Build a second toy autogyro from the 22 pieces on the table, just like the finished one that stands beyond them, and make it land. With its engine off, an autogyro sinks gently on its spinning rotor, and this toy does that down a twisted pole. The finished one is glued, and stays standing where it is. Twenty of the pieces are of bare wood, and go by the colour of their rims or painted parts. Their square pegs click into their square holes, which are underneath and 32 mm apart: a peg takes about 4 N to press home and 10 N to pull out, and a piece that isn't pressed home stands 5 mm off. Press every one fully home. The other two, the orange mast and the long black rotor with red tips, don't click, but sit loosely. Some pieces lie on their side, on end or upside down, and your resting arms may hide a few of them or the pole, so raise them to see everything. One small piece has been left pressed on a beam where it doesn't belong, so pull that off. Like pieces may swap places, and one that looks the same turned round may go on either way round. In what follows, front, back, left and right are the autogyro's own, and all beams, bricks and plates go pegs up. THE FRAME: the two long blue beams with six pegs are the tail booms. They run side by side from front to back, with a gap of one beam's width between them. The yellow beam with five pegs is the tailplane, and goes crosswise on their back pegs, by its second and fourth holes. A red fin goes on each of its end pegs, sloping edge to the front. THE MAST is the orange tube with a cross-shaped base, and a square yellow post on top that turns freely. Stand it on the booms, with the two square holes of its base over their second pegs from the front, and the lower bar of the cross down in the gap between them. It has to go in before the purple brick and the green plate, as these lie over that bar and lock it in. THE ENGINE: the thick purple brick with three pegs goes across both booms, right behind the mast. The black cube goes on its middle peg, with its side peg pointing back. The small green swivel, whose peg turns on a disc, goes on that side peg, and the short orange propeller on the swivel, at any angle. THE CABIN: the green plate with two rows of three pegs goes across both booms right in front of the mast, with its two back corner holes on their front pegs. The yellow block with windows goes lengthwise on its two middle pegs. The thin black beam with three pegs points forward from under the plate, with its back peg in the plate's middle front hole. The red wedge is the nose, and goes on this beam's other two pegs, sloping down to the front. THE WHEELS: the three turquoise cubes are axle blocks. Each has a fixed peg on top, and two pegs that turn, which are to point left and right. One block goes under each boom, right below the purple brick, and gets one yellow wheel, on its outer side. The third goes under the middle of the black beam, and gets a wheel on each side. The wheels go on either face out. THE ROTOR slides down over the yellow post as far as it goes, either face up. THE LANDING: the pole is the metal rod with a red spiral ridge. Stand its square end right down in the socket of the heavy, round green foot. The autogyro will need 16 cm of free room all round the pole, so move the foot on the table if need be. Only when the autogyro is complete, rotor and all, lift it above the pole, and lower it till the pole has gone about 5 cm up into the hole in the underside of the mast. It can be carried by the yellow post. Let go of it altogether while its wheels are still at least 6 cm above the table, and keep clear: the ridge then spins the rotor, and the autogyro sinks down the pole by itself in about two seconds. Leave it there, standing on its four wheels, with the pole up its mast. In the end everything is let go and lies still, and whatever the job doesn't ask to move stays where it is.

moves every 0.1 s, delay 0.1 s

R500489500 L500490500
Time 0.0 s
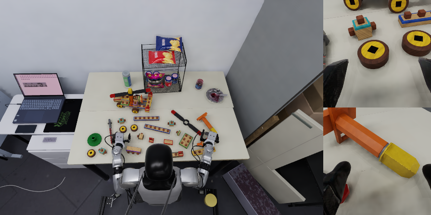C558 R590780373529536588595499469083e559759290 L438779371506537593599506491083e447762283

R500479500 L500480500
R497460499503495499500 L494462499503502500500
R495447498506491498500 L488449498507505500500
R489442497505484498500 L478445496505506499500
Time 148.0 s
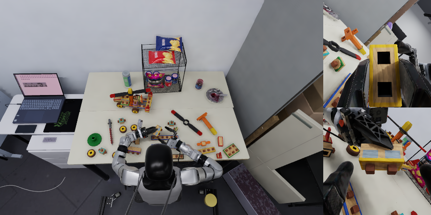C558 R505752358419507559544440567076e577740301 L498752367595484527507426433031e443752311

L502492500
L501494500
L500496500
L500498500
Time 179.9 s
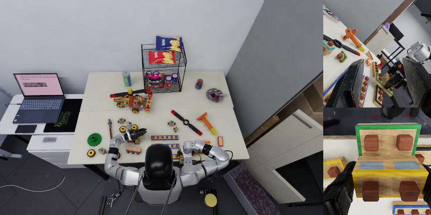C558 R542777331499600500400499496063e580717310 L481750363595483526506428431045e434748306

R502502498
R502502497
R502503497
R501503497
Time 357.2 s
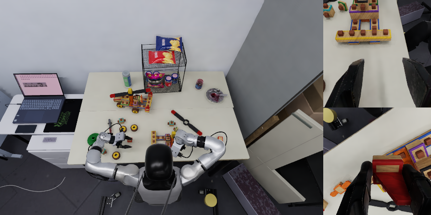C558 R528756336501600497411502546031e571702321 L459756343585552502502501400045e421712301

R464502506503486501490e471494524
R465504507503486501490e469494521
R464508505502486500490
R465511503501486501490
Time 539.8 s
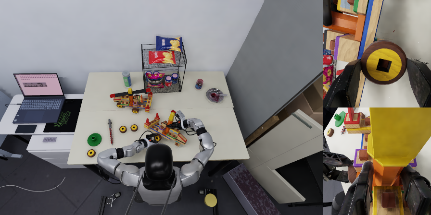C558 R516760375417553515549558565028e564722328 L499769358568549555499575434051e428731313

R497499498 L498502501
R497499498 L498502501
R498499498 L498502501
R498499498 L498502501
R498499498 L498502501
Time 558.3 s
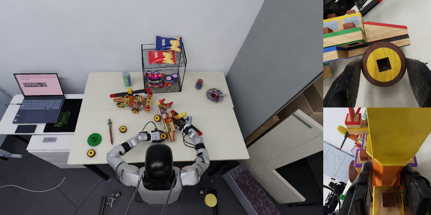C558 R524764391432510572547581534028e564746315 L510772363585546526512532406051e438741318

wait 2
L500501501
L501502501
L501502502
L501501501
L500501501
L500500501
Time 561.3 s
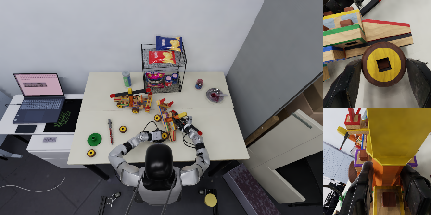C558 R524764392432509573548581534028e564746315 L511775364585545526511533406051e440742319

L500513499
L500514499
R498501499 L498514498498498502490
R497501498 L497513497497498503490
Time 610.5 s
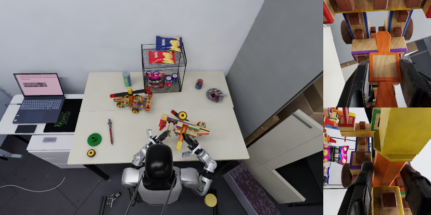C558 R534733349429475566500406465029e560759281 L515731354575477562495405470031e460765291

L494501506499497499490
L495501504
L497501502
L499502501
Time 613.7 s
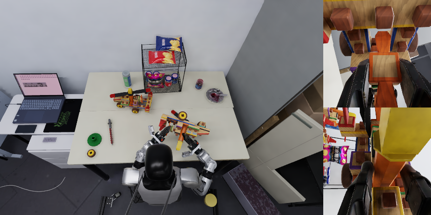C558 R534733349429475566500406465029e560758281 L517730360573477564495404471031e466765296

L502499499
hold
L501499499
L501499500e507500498
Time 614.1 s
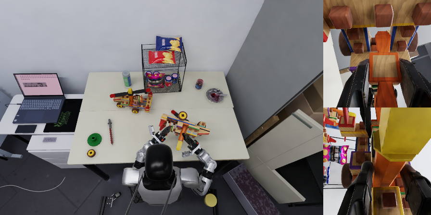C558 R534732349430475566500406465029e560758281 L518730360573477565495405471031e466765296

L501500500e508500498
L501502499
L501504499
L500503499
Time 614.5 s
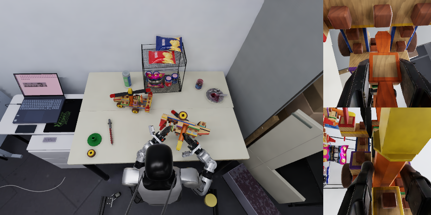C558 R534732349430474566500407464029e560758281 L518729360572476565495405470031e468765295

L500502499
Re500500501 L500502499e498500499
L500501498
L501499498
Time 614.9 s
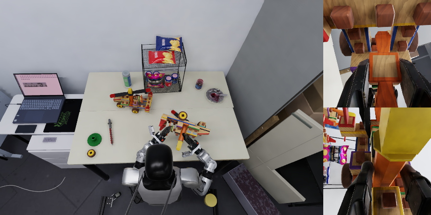C558 R534732349429475566500406465029e560758281 L518730360572477565496405470031e468765295

L501497498
L501497499
L502497500
Re500500501 L502497500e501500502
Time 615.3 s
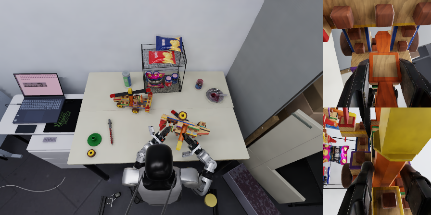C558 R534733349429475566500406465029e560758281 L518730360572477566496404471031e467765295

L502498499
L503500499
L503500499
L503500499
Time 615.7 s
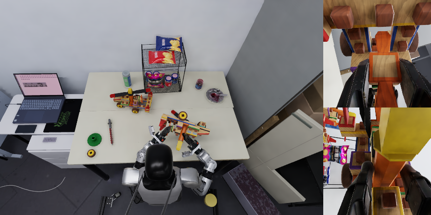C558 R534732349430475566500406465029e560759281 L518730360572477566496404471031e467765295

L503500498
L503500498
L502500498
L502500498
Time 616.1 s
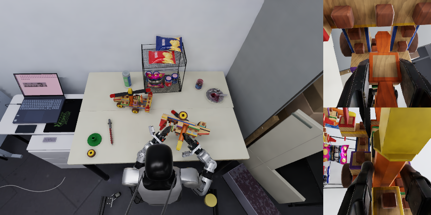C558 R534732349430475567500406465029e560759281 L518730360572477566496404471031e468765295

L502500498
L502500499
L502500499
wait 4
L500500500
L499500500
L497500501
L496500501
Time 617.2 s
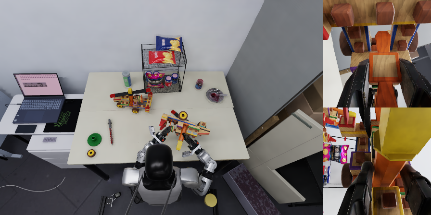C558 R534733349430475567500406465029e560759281 L518730360572477565495404471031e468765295

L494500502
L493499503
L492499504
L492499504
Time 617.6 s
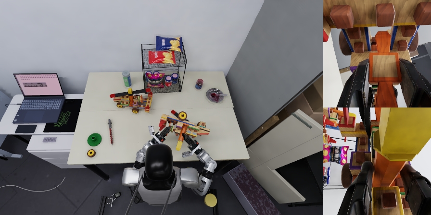C558 R534733349429475566500406465029e560759281 L518730360573477564495405471031e467765295

L488501500e500501494
L485503497e499502489
R502500501 L483503496500496500490
R503500502 L485501497500496500490
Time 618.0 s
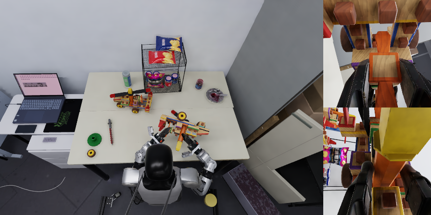C558 R533733349429475565500407464029e560759281 L517731358575477562495404471031e467765293

R502500501 L485500499500496500490
R502501501 L485501500500496499490
L485501501500496499490
L490500502500496499490
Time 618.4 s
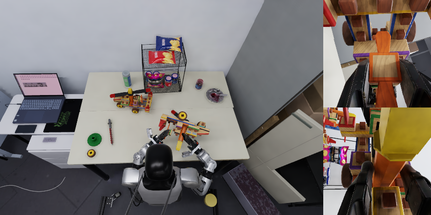C558 R534732349429475566500407464029e560759281 L515732355576477561496405470031e465766291

L494499504499496499490
L495500505499495499490
L493501506499495500490
L491501507499495500490
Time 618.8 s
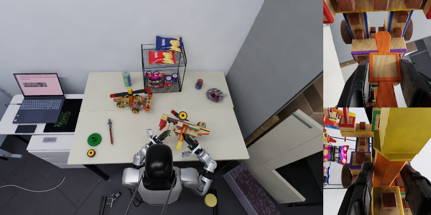C558 R534733349429475566500406465029e560759281 L515731354576477561495405470031e465766290

L491500507499495500490
L491500507499495500490
L491500507499495499490
L493500505500496500490
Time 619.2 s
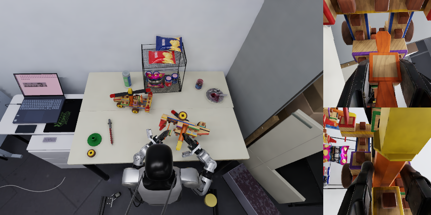C558 R534733349429475566500406465029e560759281 L515731354575477562495405470031e465766290

L495501503
L497500502
L498501501
hold
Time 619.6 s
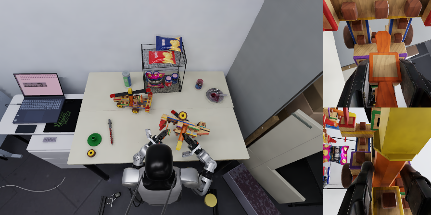C558 R534733349429475566500406465029e560759281 L513731355573477564496405470031e465766289

hold
hold
hold
L504499504
L506497508
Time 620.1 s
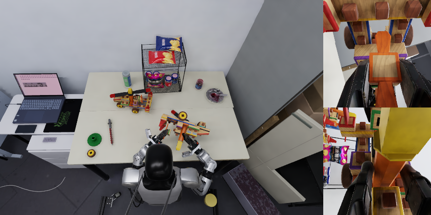C558 R534733349429475566500406465029e560759281 L513732355573477564496405470031e465766290

L507498510
L506499509
L506499508
L505499506
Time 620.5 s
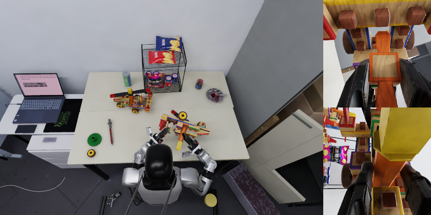C558 R534733349429475566500406465029e560759281 L515731358573477565497405470031e466766292

Re500500501 L504500503e502499504
L504500502
L505498503
L506498503
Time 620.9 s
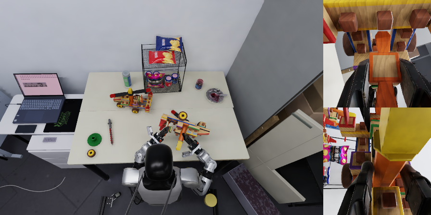C558 R534733349429475566500406465029e560759281 L515730360572477565497405470031e467765294

Re501500501 L505499502e502499504
L505500501
L505499501
L504499501
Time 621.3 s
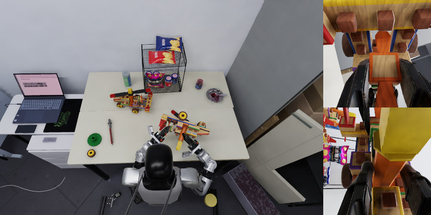C558 R534733349429475566500407465029e560759281 L516730360572477565497405470031e467765295

L504498500
L503499500
L503498500
L502498500
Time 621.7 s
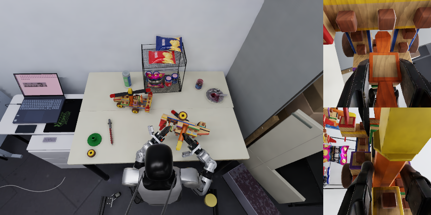C558 R534733349429475566500407465029e560759281 L517730360572477565497405470031e468765295

L502498500
hold
hold
hold
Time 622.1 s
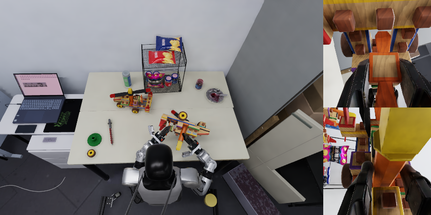C558 R534733349429475566500406465029e560759281 L517730360573477565496405470031e468765295

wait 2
L501500500
L501500500
L502501500
Re500500501 Le498500501
L502500499
hold
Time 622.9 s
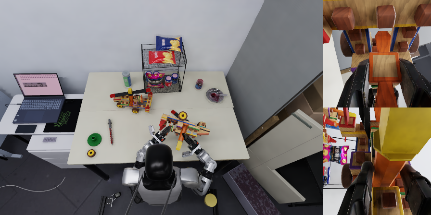C558 R534733349429475566500406465029e560759281 L518730360573477565496405471031e468765295

L502500499
L502500499
hold
Re500500501 Le499500501
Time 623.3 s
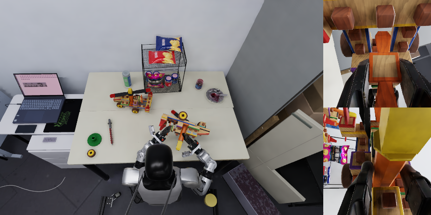C558 R534733349430475566500406465029e560759281 L518730361572477565496405471031e468765295

L502500499
L502499500
L501499499
hold
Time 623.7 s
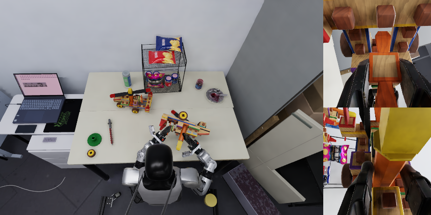C558 R534733349430475567500406465029e560759281 L518730361572477565496405470031e468765295

L500500498
Re501500500 L500499498e499500499
L500500497
L500501497
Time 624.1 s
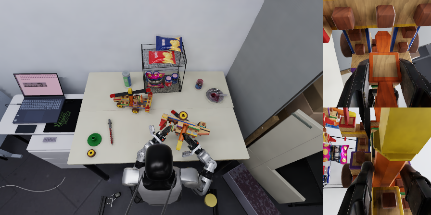C558 R534733349430475567500406465029e560759281 L518730361572477565496404471031e468765295

L500502498
L501502499
L501502499
Re501500500 L501503499e499500500
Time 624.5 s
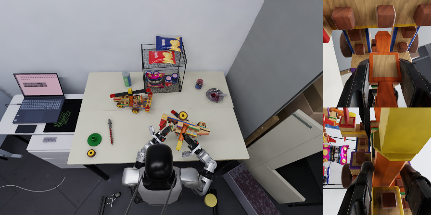C558 R534733349430475566500407465029e560759281 L518730361572476566496405470031e468765295

L502502499
L503501498
L503501498
L503500498
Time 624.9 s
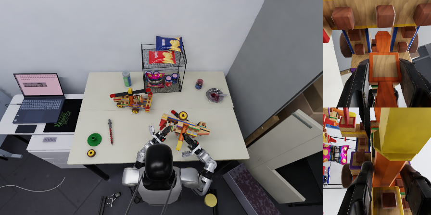C558 R534733349430475567500406465029e560759281 L518730361572477566496405470031e468765295

L502500498
L502500498
L502500498
L502500498
L502500498
L502500498
L502500498
L502500498
L501500498
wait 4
L500500500
L499500501
L497500502
L496500502
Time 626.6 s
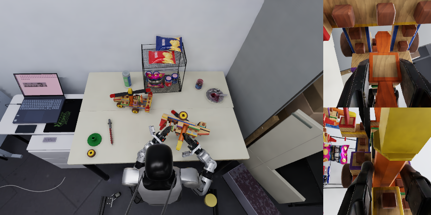C558 R534733349430475567500406465029e560759281 L518730360572477566496405470031e468765295

L495500503
L493499504
L492499505
L492499505e502500500
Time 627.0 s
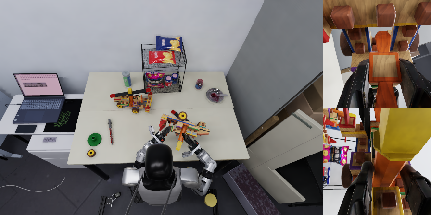C558 R534733349429475566500406465029e560759281 L518730360573477564496405470031e467765295

R502499501 L489501501e501501494
R502499501 L486502497
R502500502 L484501496500497499490
L484498498500497498490
